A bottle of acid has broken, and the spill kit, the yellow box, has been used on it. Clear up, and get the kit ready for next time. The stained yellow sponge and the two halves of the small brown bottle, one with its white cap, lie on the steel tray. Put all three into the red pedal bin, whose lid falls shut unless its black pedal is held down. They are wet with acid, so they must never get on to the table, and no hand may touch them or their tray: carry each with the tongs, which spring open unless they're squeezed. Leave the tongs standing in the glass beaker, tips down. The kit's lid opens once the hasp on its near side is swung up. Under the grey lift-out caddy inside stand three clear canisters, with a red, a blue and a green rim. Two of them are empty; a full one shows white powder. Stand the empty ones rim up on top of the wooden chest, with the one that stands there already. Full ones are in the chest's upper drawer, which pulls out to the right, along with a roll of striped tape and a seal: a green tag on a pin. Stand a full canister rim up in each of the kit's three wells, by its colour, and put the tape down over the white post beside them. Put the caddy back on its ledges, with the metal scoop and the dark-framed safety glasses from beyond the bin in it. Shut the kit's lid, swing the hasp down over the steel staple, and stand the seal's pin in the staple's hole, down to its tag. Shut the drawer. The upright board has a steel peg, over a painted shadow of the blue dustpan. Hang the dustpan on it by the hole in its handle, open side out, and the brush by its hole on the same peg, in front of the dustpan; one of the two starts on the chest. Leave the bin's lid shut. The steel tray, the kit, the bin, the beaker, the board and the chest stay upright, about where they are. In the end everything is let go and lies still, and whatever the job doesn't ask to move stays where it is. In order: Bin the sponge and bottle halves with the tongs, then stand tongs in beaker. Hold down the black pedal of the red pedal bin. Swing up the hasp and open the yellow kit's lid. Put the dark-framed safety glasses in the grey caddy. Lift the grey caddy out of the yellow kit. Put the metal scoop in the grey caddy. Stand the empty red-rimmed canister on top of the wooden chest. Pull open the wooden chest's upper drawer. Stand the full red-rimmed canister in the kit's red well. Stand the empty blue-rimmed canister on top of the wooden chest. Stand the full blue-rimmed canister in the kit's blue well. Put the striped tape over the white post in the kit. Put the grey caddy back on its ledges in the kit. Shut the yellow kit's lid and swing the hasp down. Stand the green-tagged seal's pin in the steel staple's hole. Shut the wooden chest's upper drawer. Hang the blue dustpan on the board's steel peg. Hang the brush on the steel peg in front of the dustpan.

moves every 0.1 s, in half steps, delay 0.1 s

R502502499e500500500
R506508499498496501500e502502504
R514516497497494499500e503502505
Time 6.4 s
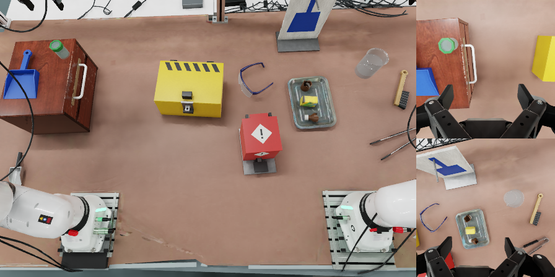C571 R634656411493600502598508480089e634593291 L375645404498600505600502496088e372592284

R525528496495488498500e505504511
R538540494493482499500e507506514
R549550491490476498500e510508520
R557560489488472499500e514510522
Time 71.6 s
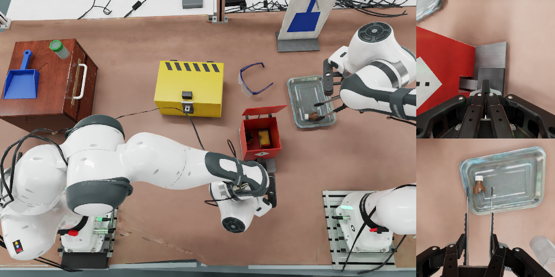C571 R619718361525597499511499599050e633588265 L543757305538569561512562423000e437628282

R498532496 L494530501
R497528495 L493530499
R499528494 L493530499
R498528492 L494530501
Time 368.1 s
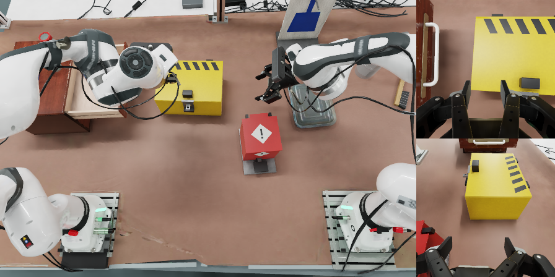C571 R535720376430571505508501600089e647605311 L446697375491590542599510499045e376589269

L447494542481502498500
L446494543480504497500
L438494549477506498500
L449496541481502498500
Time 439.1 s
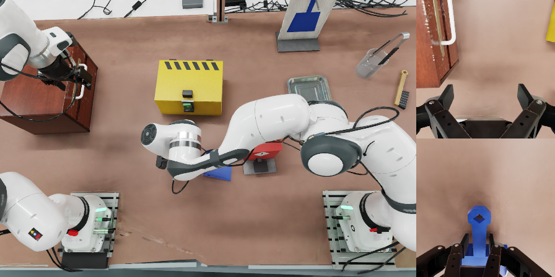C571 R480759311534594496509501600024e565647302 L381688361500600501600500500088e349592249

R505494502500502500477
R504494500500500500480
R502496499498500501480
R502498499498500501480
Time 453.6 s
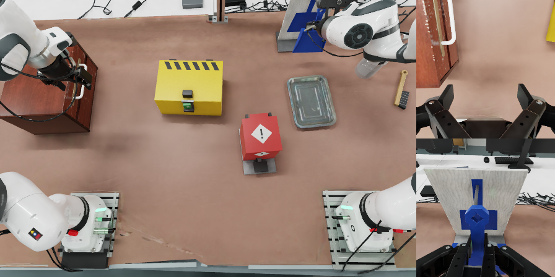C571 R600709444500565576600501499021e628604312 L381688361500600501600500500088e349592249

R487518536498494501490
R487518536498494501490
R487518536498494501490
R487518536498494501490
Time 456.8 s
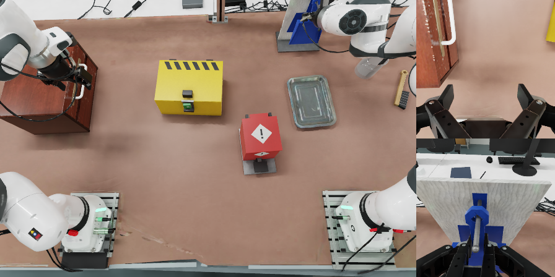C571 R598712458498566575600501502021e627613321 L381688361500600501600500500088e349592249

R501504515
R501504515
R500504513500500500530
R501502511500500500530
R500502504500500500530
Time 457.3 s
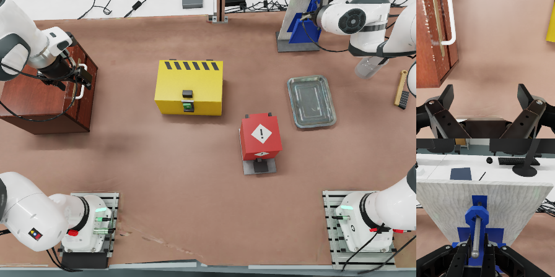C571 R598712459498566575600501502030e626614322 L381688361500600501600500500088e349592249

R503500501501500502520
R504498498501500502508
R505496497
R504496498
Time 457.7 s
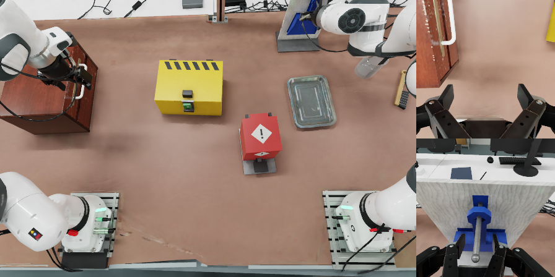C571 R598713460497566575600501502051e627614323 L381688361500600501600500500088e349592249

R501496497
R499496498
R499496498
R501496497
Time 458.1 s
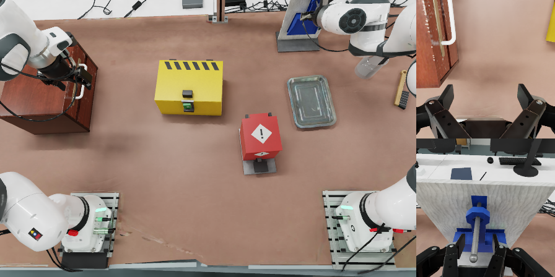C571 R598713460497566575600502502051e627614323 L381688361500600501600500500088e349592249

R501498497
R501498497
R501498497
R503494470
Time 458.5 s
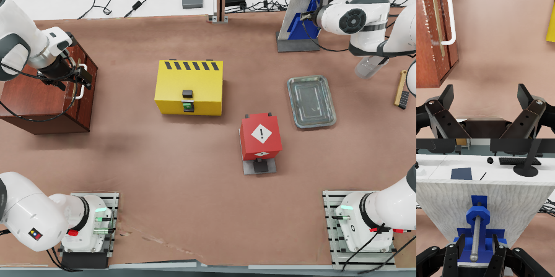C571 R598713460497566575600502502051e627614323 L381688361500600501600500500088e349592249

R502490443
R505484417
R506480396497504499500
R508478382
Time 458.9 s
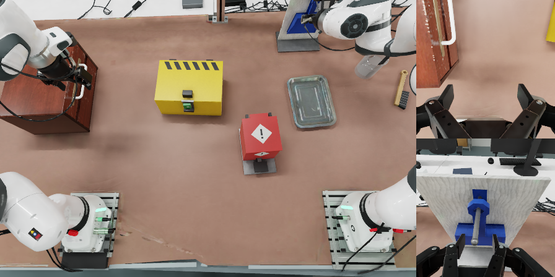C571 R598712453496565576600503503051e627611319 L381688361500600501600500500088e349592249

R509482402496504497500
R527486403495512498500
R544488406493518499500
R557492400490524498500
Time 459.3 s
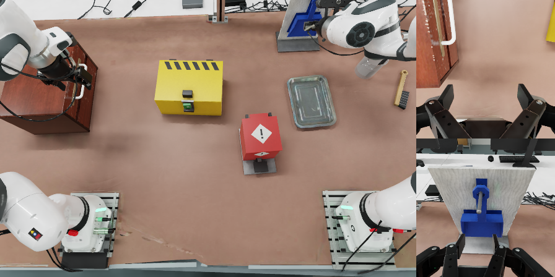C571 R599709442497567575600503501051e628604311 L381688361500600501600500500088e349592249

R551494414493522499500
R563494417490524498505
R573494418487528500505
R586494416484532499505
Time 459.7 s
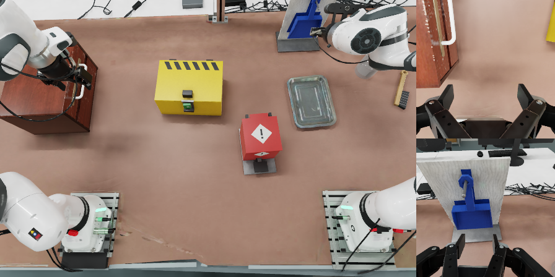C571 R606708433504570572599506489055e629599303 L381688361500600501600500500088e349592249

R569496429487524497500
R570496426486524498500
R576496424484528499500
R586496418482530500500
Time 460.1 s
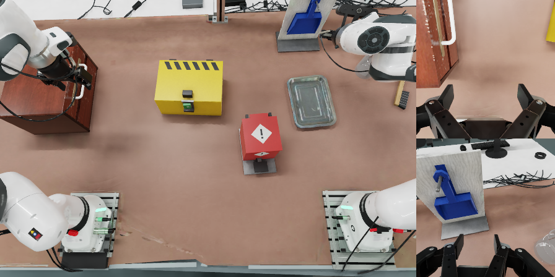C571 R615708427511573567597506478055e631596297 L381688361500600501600500500088e349592249

R569496427486522498500
R569496425487524500500
R574496420485526501500
R583496416483530502500
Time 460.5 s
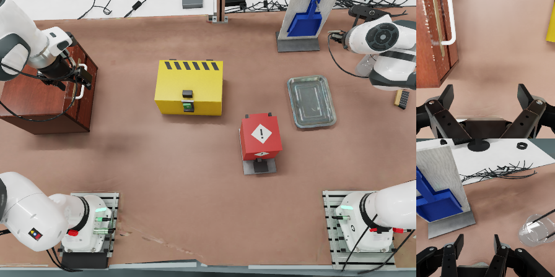C571 R625707419520577560593505463055e632593290 L381688361500600501600500500088e349592249

R565496429485522501500
R566496426483522502500
R570500422482524505500
R581502416480526505500
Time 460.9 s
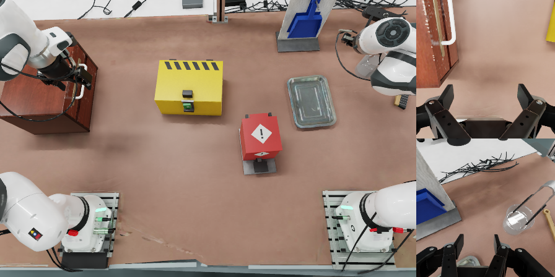C571 R635707412526581552587504451055e634591284 L381688361500600501600500500088e349592249

R566502426484520504500
R569504427480518505500
R569508425478518509500
R577512423474518511500
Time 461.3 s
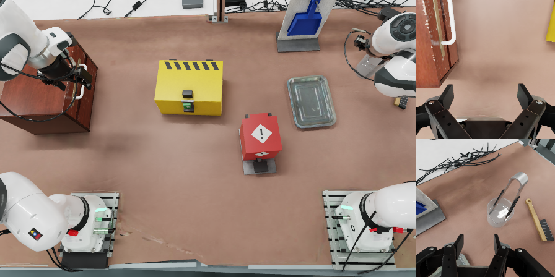C571 R644707405529585544581503442055e635590280 L381688361500600501600500500088e349592249

R562510433480514510500
R563514434479512513500
R565520434477510516500
R572526430471508519500
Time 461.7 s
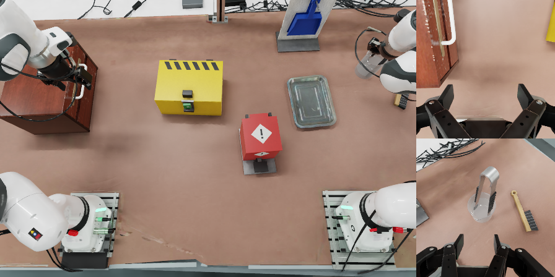C571 R656709398527591532575500434055e636589277 L381688361500600501600500500088e349592249

R558520442477506516500
R557524449476502519500
R557530453473500522500
R563534457470498524500
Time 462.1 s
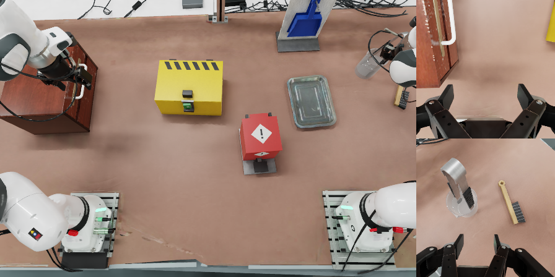C571 R667712390520596521573499432055e638590278 L381688361500600501600500500088e349592249

R571544468469494527500
R574554478468490530500
R562554489471490526500
R562560493471488528500
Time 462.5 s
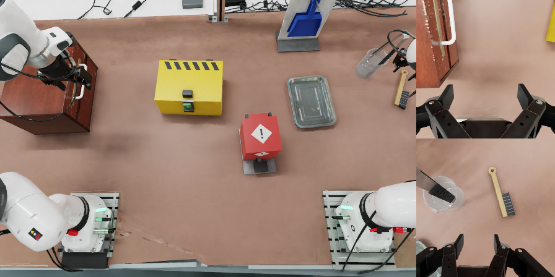C571 R678717384507599507575499434055e640591283 L381688361500600501600500500088e349592249

R563564495469486531500
R550554497474486529500
R559556502472486530500
R561560505472484532500
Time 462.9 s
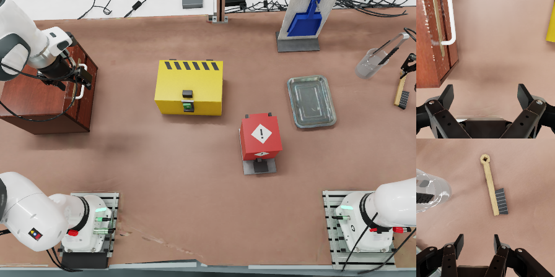C571 R687724382495600493578499438055e643596296 L381688361500600501600500500088e349592249

R547550508477486530500
R550556524474484529500
R549562536472480530500
R531550538479484524500
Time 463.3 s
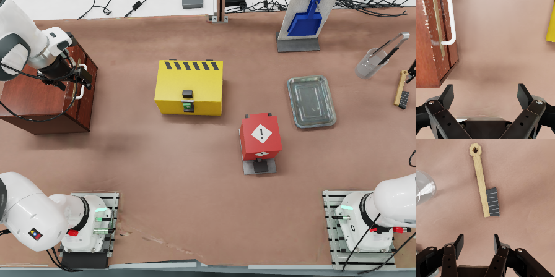C571 R695730381486597480582500442055e647603308 L381688361500600501600500500088e349592249

R527552549482484522500
R522550552484484522500
R511536544488486520500
R510532546489486519500
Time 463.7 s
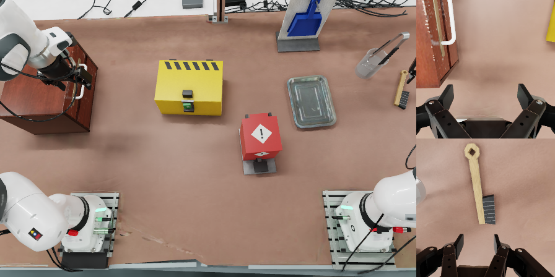C571 R701737386481592467586500449055e653617322 L381688361500600501600500500088e349592249

R508528543490486516500
R503522537492488515500
R504522534494490514500
R502520530496490513500
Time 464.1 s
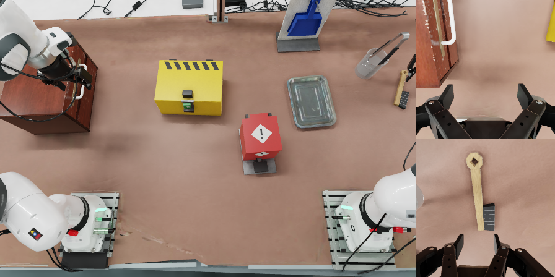C571 R703740390479590461588500452056e656626328 L381688361500600501600500500088e349592249

R502518526496490513500
R500518522496490513500
R500518522496490513500
R498516519497492513500
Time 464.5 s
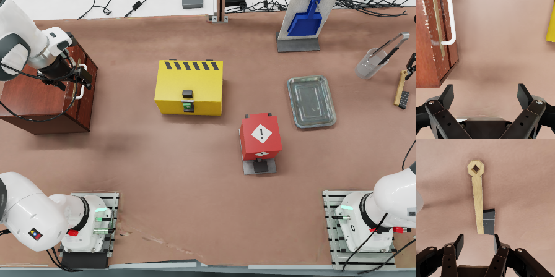C571 R705741392479588459589500454056e658631331 L381688361500600501600500500088e349592249

R497514517496492511500
R496514515496492511500
R493510513498492510500
R492508511500492509500
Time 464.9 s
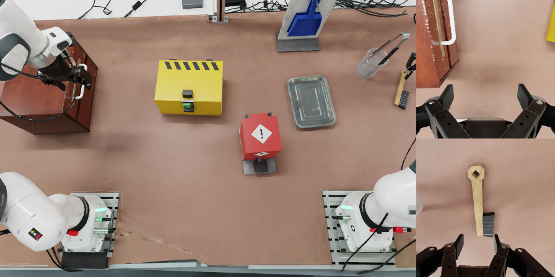C571 R706743394478587456590500455056e660636333 L381688361500600501600500500088e349592249

R492508506500494509500
R491504505501494511500
R490504503501494511500
R490504503501494511500
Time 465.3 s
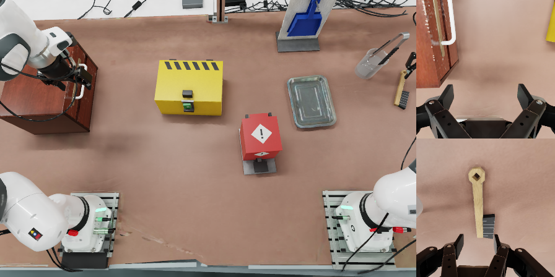C571 R706743394478587456590501457056e660638333 L381688361500600501600500500088e349592249

R491506505500496509500
R492506506501498506500
R494506505
R496502504
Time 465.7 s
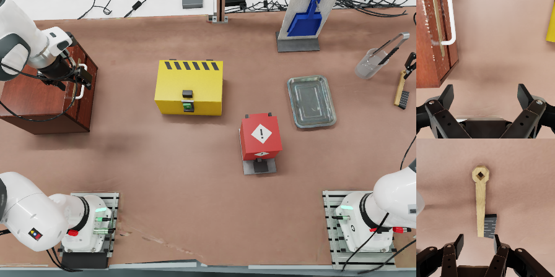C571 R705743395476586455591503458056e661639334 L381688361500600501600500500088e349592249

hold
R499496498
R499496498
hold
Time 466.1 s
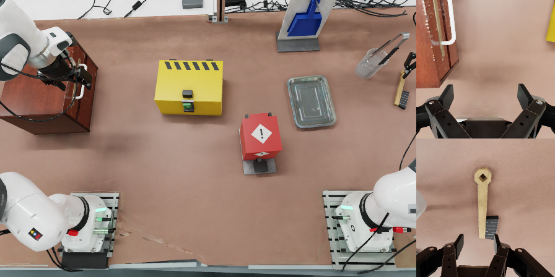C571 R705744395476586456591504458056e661640334 L381688361500600501600500500088e349592249

hold
hold
hold
hold
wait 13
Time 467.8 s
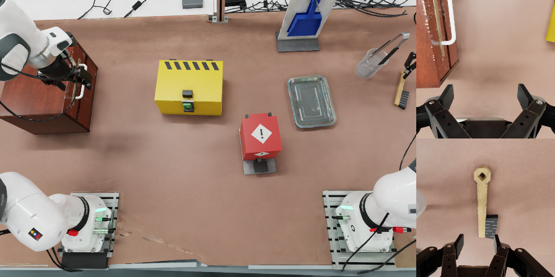C571 R705743395475586456591504458056e661639334 L381688361500600501600500500088e349592249

hold
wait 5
R511510517
R519520533
R522536538
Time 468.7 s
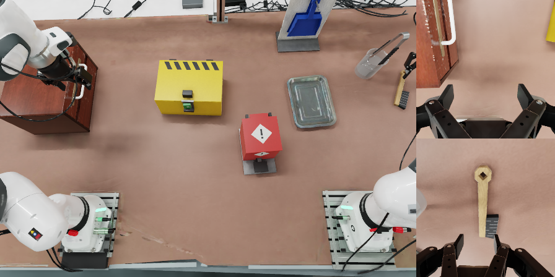C571 R704743395476586456591504458056e661641334 L381688361500600501600500500088e349592249

R523552540
R520566530
R517568520
R512556514
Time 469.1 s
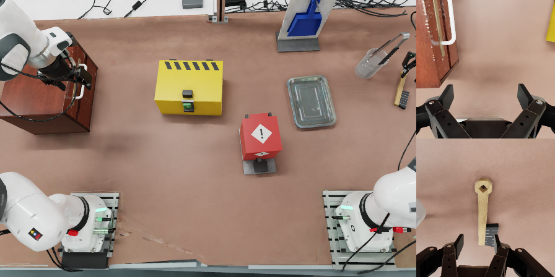C571 R706750399477587456591504459056e662646336 L381688361500600501600500500088e349592249

R509546513
R510536515
R511532517
R510532515
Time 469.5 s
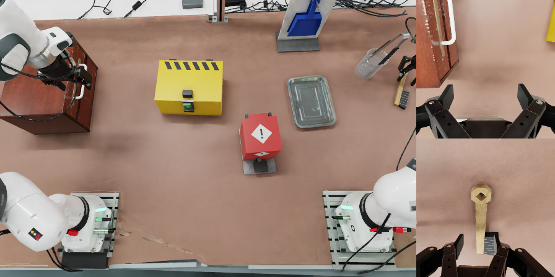C571 R706754398477586454591503460056e663651337 L381688361500600501600500500088e349592249

R507534514
R507532514
R506532512
R505530511
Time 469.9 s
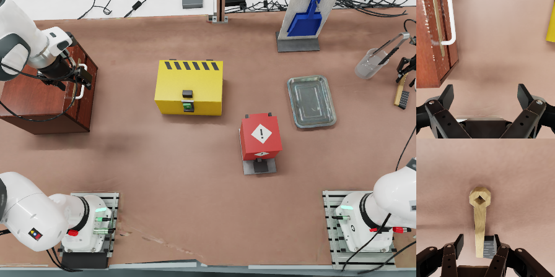C571 R706757398477586454591503460056e663652337 L381688361500600501600500500088e349592249

R505526511
R504522512
R504520512
R504518512
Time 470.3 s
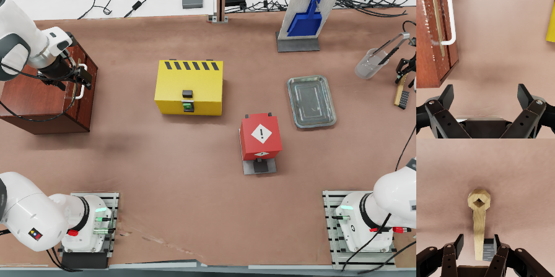C571 R706758398477586455591503460056e663653337 L381688361500600501600500500088e349592249

R504518512
R505516511
R506510508
R506506508
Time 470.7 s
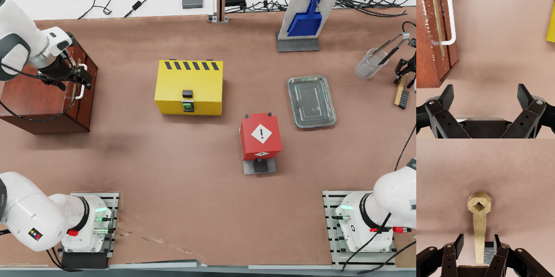C571 R706760399476586456591504458056e664654337 L381688361500600501600500500088e349592249

R503500505500500500460
R499496503500500500460
R497494499498500501460
R496496496498500501462
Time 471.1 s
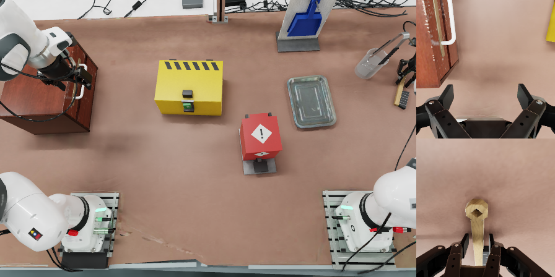C571 R707760400476587457591504458024e665656337 L381688361500600501600500500088e349592249

R495498494498500501477
R497498495498500501482
R497498495498500501483
R497498495497500499483
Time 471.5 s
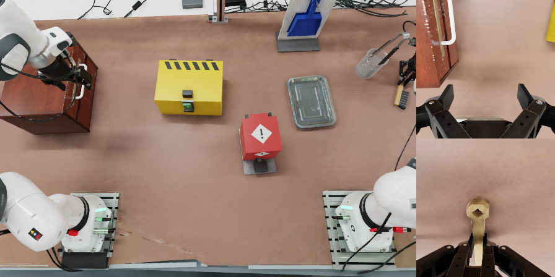C571 R707760400475586456591504458018e665656337 L381688361500600501600500500088e349592249

hold
hold
hold
hold
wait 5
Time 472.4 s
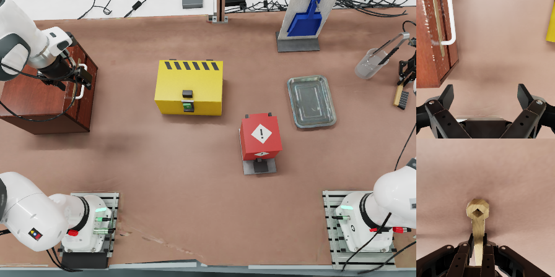C571 R706760400475586456591504458018e665656337 L381688361500600501600500500088e349592249

R504500498
R504500498
R504500498
R504500498
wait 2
R498474492
R495448487
R488404477
R481366467
